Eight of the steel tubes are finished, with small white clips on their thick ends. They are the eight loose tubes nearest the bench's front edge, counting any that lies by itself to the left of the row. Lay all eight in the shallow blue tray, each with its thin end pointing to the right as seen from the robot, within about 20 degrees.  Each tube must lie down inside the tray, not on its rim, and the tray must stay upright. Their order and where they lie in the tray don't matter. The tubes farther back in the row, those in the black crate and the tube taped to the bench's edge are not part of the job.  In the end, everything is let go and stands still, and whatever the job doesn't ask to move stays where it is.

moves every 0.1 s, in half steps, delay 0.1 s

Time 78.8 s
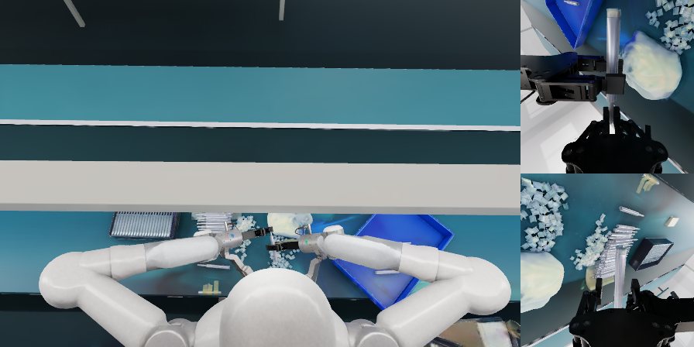C564 R513762305433574511428440465041e627688270 L512757319577554534440579513006e391691274

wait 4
R498498500500500500490
R496498500500500500490
R496498500500500500462
R498498500500500500467
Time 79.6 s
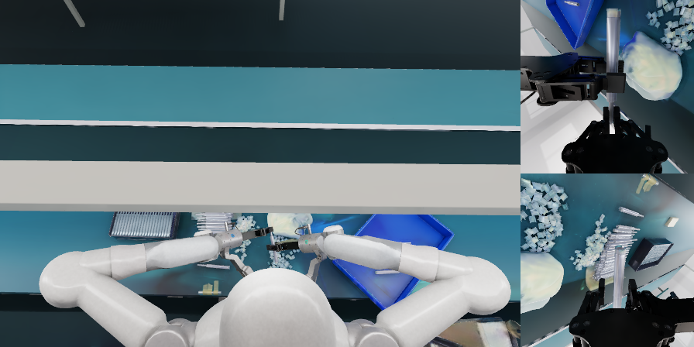C564 R513762304433574511428440465027e627688271 L512757319577554534440579513006e391691274

R498498502500500500480
R498498502500500500489
R498498502500500500489
R500498500500500500489
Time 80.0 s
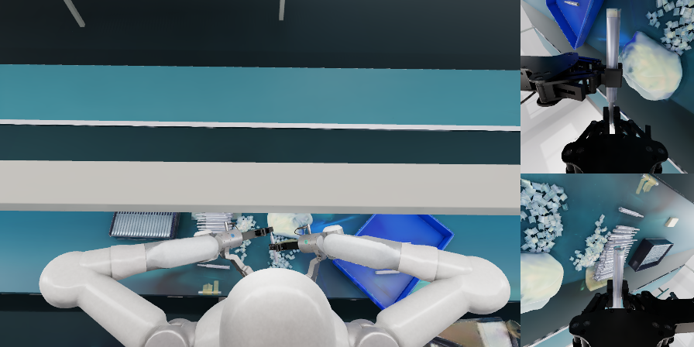C564 R512762304434574510428440465012e627688271 L512757319577554534440579513006e391691274

R500498500 L500500500502500500514
L500500500502500500509
L500500498500500500506
hold
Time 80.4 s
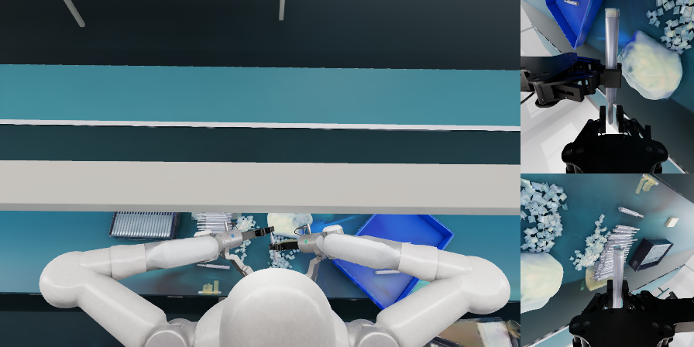C564 R512761304434574510428440465012e627688271 L512757319577554534440579513014e391691274

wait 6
R507504513498504498490e500500500
R532518543495518493490e502500496
R572536588491538487490e505500490
R615554620486556482490e510502483
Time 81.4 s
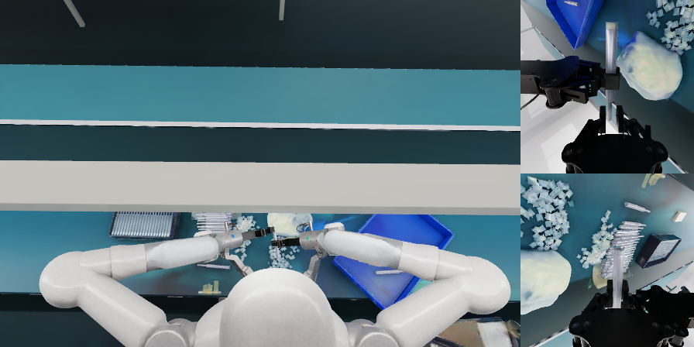C564 R515763308435575512425441470012e627688271 L512757319577554534440579513014e391691274

R659568635480570480490e512502479
R702578629476580477490e515504475
R740580611472586475490e515504473
R765578579468590475490e515504471
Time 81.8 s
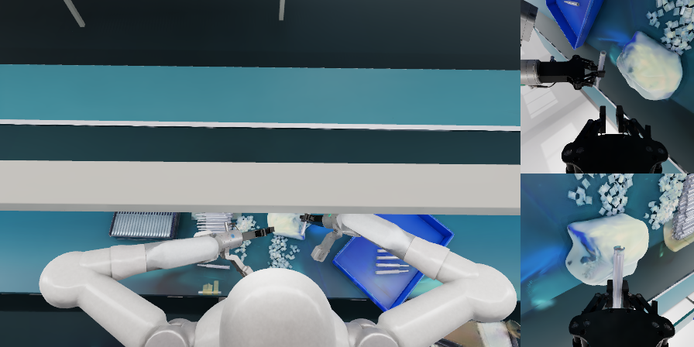C564 R551778335460588527415453525012e630688266 L512757319577554534440579513014e391691274

R775570540466592476490e513506471
R771560499464592480490e513506471
R751548467465586484490e513506473
R725534444469580487490e511506473
